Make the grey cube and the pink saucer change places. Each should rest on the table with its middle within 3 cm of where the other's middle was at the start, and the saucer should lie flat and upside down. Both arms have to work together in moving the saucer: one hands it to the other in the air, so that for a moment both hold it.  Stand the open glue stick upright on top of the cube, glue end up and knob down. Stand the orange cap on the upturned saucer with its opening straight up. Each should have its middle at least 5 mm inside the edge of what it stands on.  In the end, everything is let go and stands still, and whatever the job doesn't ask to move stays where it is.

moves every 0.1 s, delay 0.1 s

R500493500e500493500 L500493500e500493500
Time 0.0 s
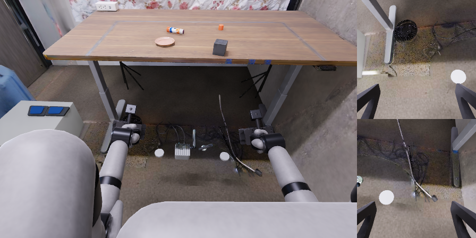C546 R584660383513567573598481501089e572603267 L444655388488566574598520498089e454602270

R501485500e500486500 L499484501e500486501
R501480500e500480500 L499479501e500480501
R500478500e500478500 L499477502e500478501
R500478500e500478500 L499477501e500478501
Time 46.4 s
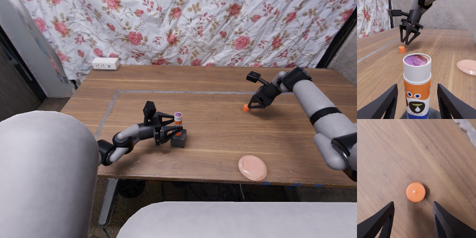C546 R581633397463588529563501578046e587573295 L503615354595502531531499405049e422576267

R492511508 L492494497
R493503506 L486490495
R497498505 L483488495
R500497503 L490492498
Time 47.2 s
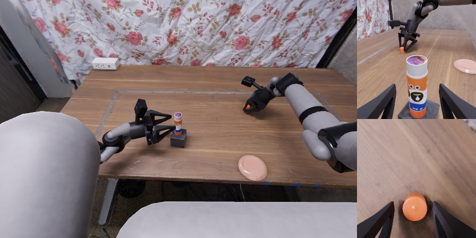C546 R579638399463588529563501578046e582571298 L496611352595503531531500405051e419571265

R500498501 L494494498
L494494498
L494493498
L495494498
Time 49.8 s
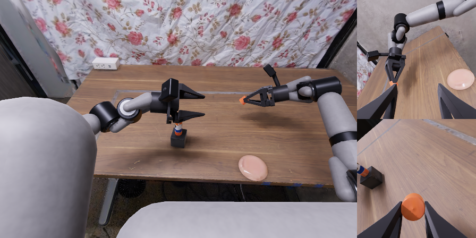C546 R564610380413542525544547576026e593585280 L521581340599511500494552415047e419564272

R480481466496499528490 L531505504509506505500e521521516
R478481467496499528490e494521473 L521504505506504503500e516516510
R479480467497499528490e493520472 L509503505503501501500
R483481468497500527490 L502504503
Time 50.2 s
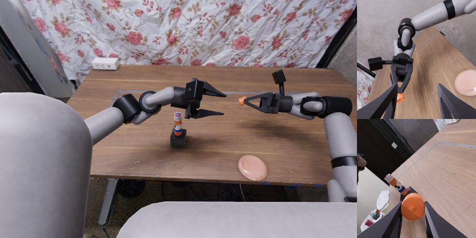C546 R557601367403505524522563575026e590595270 L533582340598516493485562423047e426571278

R485482468497500527490 L500503501
R479481467497499528490 L500503501
R480481467497500528490e472521470 L500503501
R483480468497500528490e470519468 L500503501
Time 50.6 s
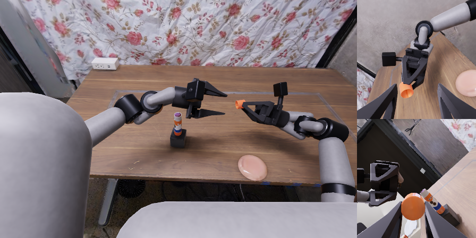C546 R550593354408470524496569572026e581605259 L533582341599516493485562423047e427572278

R485485470497500525490 L500502501
R486486474498500523490
R491489481499500516490
R494492488499500511490
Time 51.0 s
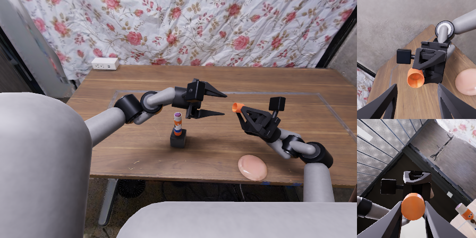C546 R544587343422442526474567570026e569611249 L533582341598516493484562423047e427572278

R496495494500500505490
R498496498
R499497499
R499497499
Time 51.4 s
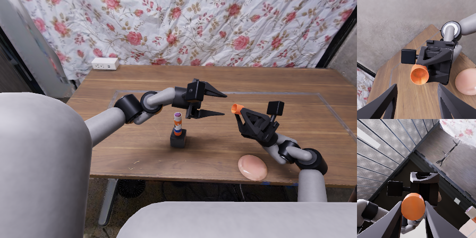C546 R543586341426438526469565569026e565612246 L533582341598516493484562423047e427572278

R500498500
hold
hold
R500498500
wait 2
L507502500
L513504499
L513502499
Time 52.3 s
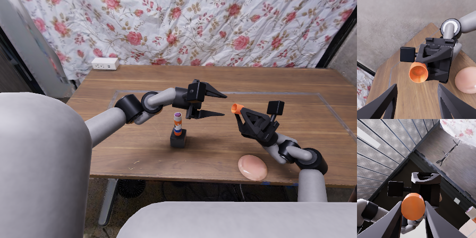C546 R543586341426438526469565570026e565612246 L534584341598518493484562423047e427573278

L511500499
L509501500
L509501499
L509500499
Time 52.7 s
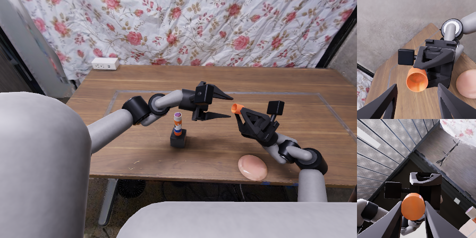C546 R543586341426438526469565570026e565612246 L538585341598517493484562423047e430575280

L508501499
L508500499
L507500500
L505499499
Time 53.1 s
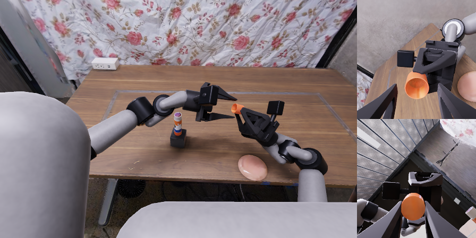C546 R543586341426437526469565570026e565612246 L541585341598517493484562423047e431576280

L503499499
L501498500500500500460
L501498499500500500460
L501498499500500500468
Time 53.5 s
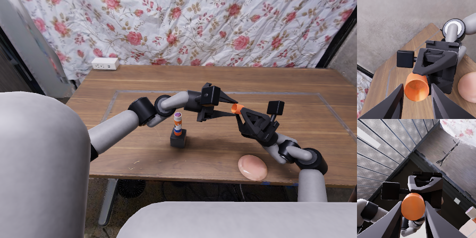C546 R543586341426437526469565570026e565612246 L542586341598517493484562423029e432576280

L501499499500500499476
L501499499500500500476
L501498499500500500476
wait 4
R500499500500500500519
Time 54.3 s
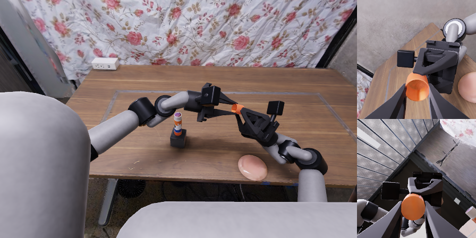C546 R543586341426437526469565570026e565612246 L542586341598517494484562423025e432576280

R500499500500500500519
R500499500500500500517
L499498501
L499498501
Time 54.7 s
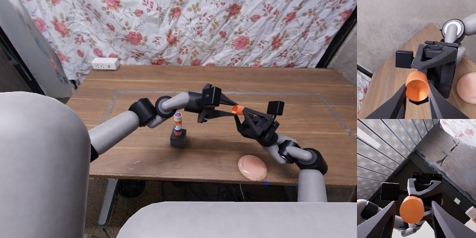C546 R543586341427437526469565570043e565612246 L542586340598518493484561422025e432576280

L500498501
hold
R506501500
R512503501500501499500
R526506502501502493500 L502502499500500502490
R537509503502504488500 L504504498500499505490
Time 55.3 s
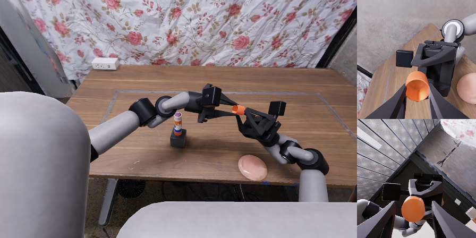C546 R546586341427437526470565570043e567611246 L542586340598518493484561423025e432576281

R546507503504506481508 L509510494498499512490
R548506502504506476508e551481495 L513514491497499517490
R551502502505507474510e554477493 L515520490496498521490
R550500501505507474507 L517522489495497524490
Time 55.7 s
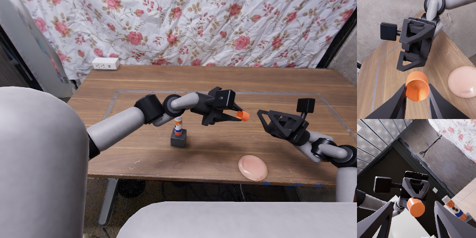C546 R564589341415457530493566575051e582607245 L547592338593536495475554420025e432573283

R550499501505508474508 L518523487495498525490
R550499501505508473506 L519519488496499524490
R551499500504508473508e538470490 L518520489496498524490
R551498500504507474506e537468488 L519521489496498524490
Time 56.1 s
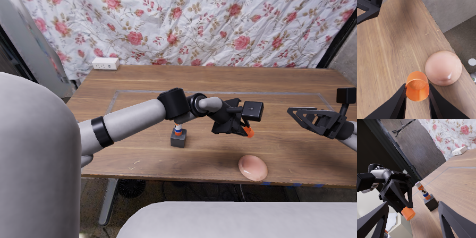C546 R585588342409487539525556579061e597598243 L553603333575566494462536415025e438567291

R547500499503507477507 L517523491496498524490
R542501499503506479505 L517523491496498524490
R529502498502504485500 L516524491496498524490
R519502499500503490500e513484493 L516526491495499524490
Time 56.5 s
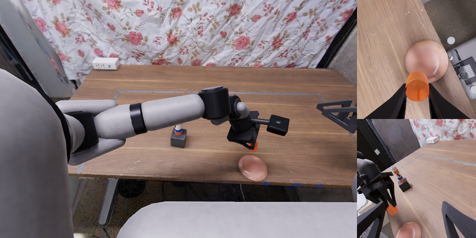C546 R603586342413511547547540578068e607589240 L559615329547588491456515411025e454562301

R509501499500501495500e511486493 L513525493496499519490
R505502500 L511523494498499514490
R502502500 L507519495498499509490
R502501500 L503515497499500505490
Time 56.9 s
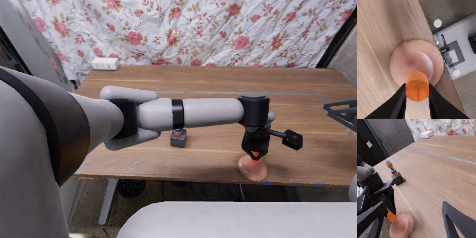C546 R606587341414517548551537578068e610585238 L564625326524596488456500410025e471559306

R502500500e505493496 L501507499
Re505493497 L499504499
R502501500 L499502498
L499502498
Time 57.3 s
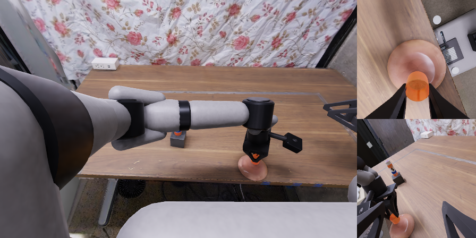C546 R606587341414516548551537578068e611584237 L564628326522597488456499410025e474559306

L498502498
L499501499
hold
hold
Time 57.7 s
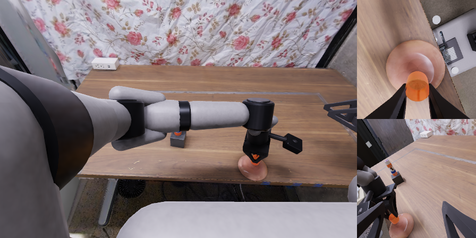C546 R606587341414517548551537578068e611584237 L564628326521597488456498410025e474559306

hold
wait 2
L501504500
L502507500
L503507500
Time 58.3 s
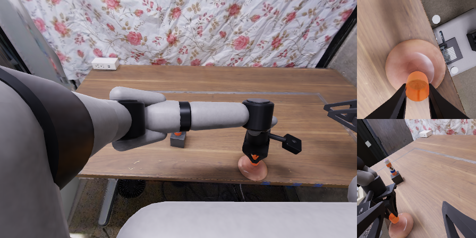C546 R606587341414517549551537577068e611584237 L564629326521597487457497410025e474560306

L503505501
L504505502
L503507501
L503505501
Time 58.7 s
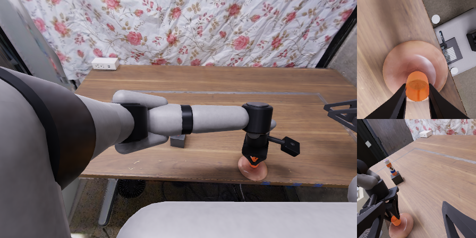C546 R606587341414517549551537577068e611584237 L564632326520597487457497410025e475561305

L502501501
L502499502
L502498501
L502498501
L502498501
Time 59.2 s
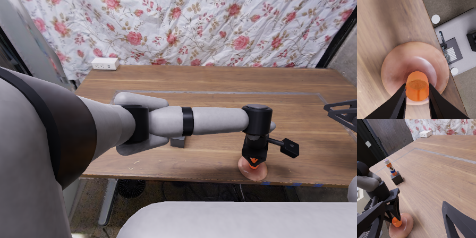C546 R606587341414517549551537577068e611584237 L564634326520597487457497410025e476562305

L501498501
hold
L500499500500500499526
L500499501500499500526
L500499500500499500522
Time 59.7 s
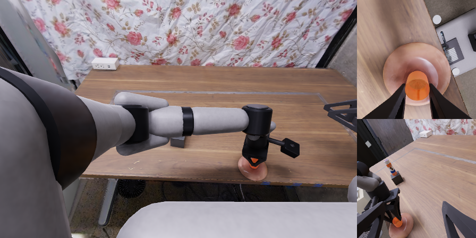C546 R606587341414517549551537577068e611584237 L565633326521597487456498410036e476562305

hold
hold
hold
hold
L499492500
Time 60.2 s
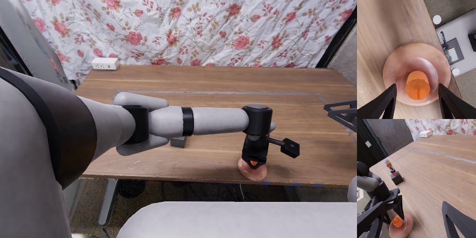C546 R606587341414517549551537577068e611584237 L565633326521597487456498410049e476562305

L499486500
L494471500500500500511
L489459501500500500511
L485455502500500500513
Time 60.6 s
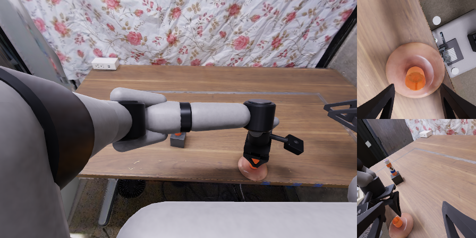C546 R606587341414517549551537577068e611584237 L564626325522597488456499410056e473559306

L481458503499500501508
L483471502499500502508
L487481502
L493491499
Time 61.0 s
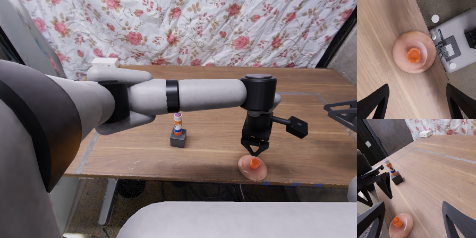C546 R606587341414517549551537577068e611584237 L559611327522597489456500410068e468550308

L496497498
L498499498
L498499498
L498499498
L498499498
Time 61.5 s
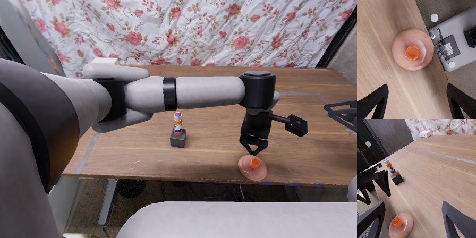C546 R606587341414517549551537577068e611584237 L558610326521597489456499410069e467549308

hold
hold
hold
hold
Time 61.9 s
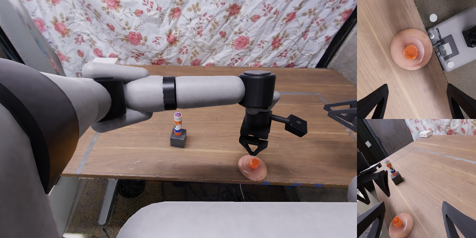C546 R606587341414517549551537577068e611584237 L558610326521597488456498410069e467549308

hold
hold
hold
hold
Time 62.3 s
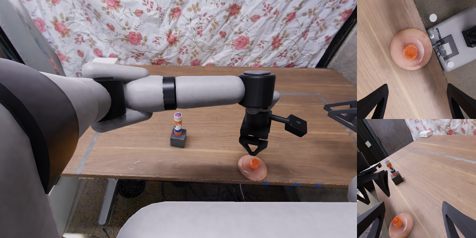C546 R606587341414517549551537577068e611584237 L558610326521597488456498410069e466549308

hold
hold
hold
hold
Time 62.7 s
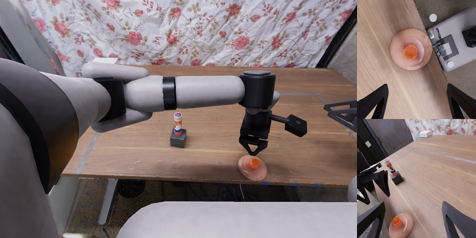C546 R606587341414517549551537577068e611584237 L558610326521597488456498410069e466549308

hold
hold
hold
hold
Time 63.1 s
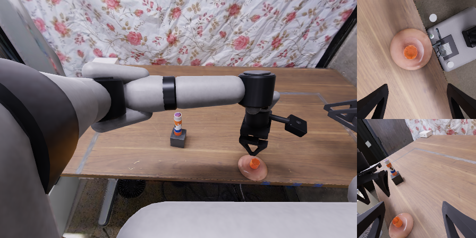C546 R606587341414517549551537577068e611584237 L558610326521597488456498410069e466549308

done
